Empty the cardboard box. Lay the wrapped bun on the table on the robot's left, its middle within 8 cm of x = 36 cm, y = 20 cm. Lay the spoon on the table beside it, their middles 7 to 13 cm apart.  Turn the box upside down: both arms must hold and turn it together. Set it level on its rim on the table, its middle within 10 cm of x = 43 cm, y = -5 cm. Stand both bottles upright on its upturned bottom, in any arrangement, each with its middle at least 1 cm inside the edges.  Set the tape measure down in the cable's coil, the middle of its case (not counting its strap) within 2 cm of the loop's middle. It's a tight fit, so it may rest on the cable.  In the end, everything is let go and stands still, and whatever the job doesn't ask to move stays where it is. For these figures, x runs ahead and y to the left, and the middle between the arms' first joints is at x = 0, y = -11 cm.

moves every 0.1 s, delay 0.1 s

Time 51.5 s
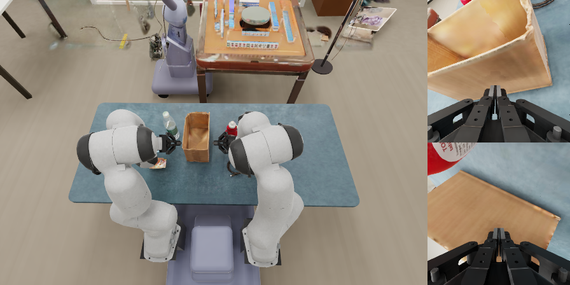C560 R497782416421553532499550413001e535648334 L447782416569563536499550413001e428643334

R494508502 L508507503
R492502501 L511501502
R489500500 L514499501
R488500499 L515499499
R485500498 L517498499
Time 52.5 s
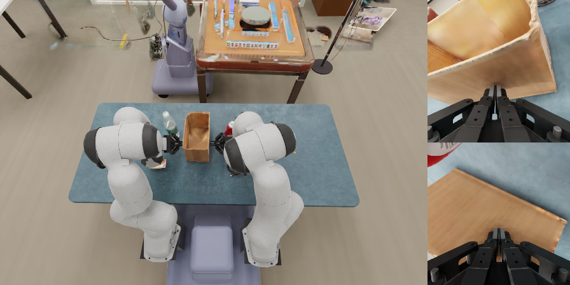C560 R493784417421552533497550414001e532650336 L451784418569563536500550413001e430645338

R476501495 L525497494
R474501495 L527497493
R474501494 L527497493499503499499
R474501493 L526497492499503499499
R474500493 L526496492499504499499
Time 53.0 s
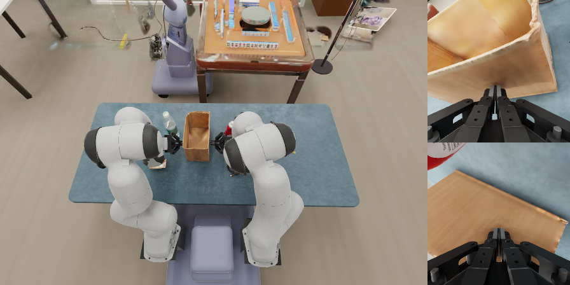C560 R493784418422552534496551414001e532650336 L452785419567564538501550414001e430645337

R474500492 L526496491499504499499
R474500492 L526496491499504499499
R474500492 L526496491499504499499
R474500492 L526496491499504499499
R474500492 L526496491499503499499
R475486492499496502499 L527482491499505496499
R475472492499495505499 L528468491499507493499
R475458492499493508499 L528454491499509489499
R476446490499491510499 L529443490498510486499
R476438488498490513499 L529438488498511483499
R475435486498489515499 L529437487498512483499
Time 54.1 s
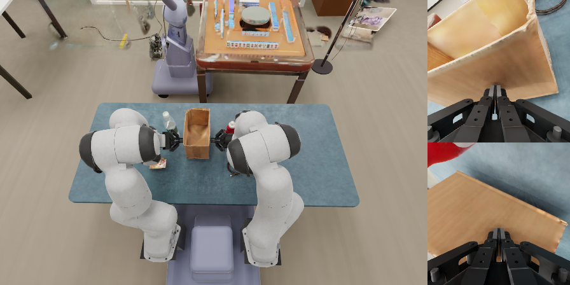C560 R493777420420550533497552415001e535648334 L452776420572560536500551414001e429643334

R475435482498488516499 L529438486497513482499
R475436480497487517499 L529441485497514481499
R476437478497486519499 L530443484496516480499
R476438478497485520499 L530445484496517479499
R476443478497485520499 L530450484496518478499
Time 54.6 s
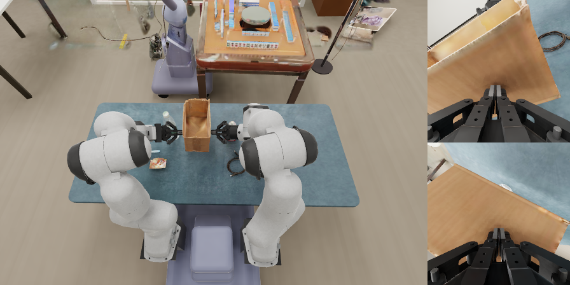C560 R494758421410535527495553415001e544644329 L453756420586542529502553415001e425641327

R475447480497484520499 L530454485496518478499
R474453480497483519499 L530462486495519478499
R474458481497482519499 L529469487495519478499
R474464483496482518499 L529475488495520479499
R473469484496481518499 L529478488495520479499
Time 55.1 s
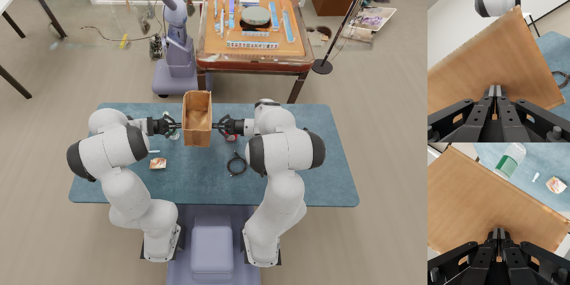C560 R495739419402509515492553416001e548644329 L456737419598514514505553415001e422643332

R473481485484485513499 L528488488483516485499
R472492486472488508499 L526495489472512491499
R472499487457490504499 L525499489457509495499
R472500486447491503499 L525497489448508497499
R472499485439491503499 L525495488440507497499
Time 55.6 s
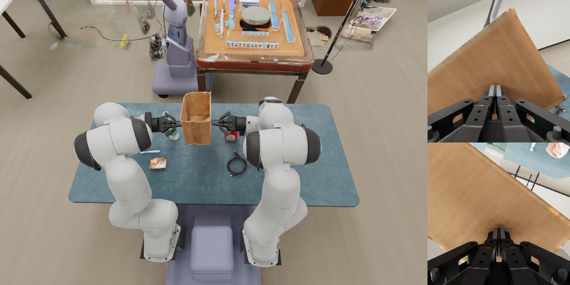C560 R495735419400500509491528404001e547646334 L457735419600503506505527404001e422647341

R472499485434491504499 L525495488435507497499
R472499485432492504499 L525496488432507498499
R472499485431492504499 L525496487431507498499
R472500484430492504499 L525497487430507498499
R472500484430492504499 L525497487430507498499
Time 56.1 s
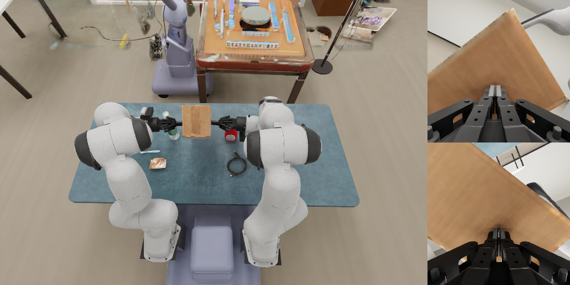C560 R495735419400500509492450414001e547646334 L457736419600503504505449414001e422647341

R472500484429492504499 L525497487430507498499
R472500484429492503499 L525497487430507498499
R472500484429492503499 L525497487430507497499
R471499485430492503499 L525498487430507498499
R471499485430492503499 L525498487430507498499
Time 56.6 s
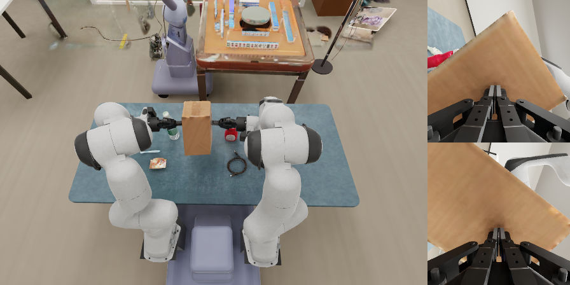C560 R496735419400500509498401483001e548646334 L457736419600501504502401483001e422647341

R471499485430492503499 L525498487430507498499
R471499485432492503499 L525498487432507498499
R471499485434492503499 L525498486434507498499
R471499485441492502499 L525498486441507498499
R471499485448492502499 L525497486448507498499
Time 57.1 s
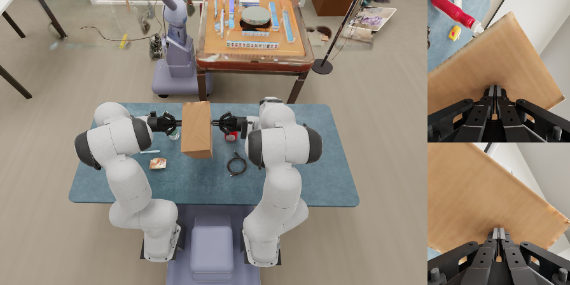C560 R496735419400500508505422562001e548646334 L457736418600500504498422562001e422647341

R471499485464492501499 L525497486464507498499
R471499485478492500499 L525497486479507498499
R471499485488492499499 L525497486488507499499
R471499485493492499499 L525497487493507499499
R471499485495492499499 L525497487495507499499
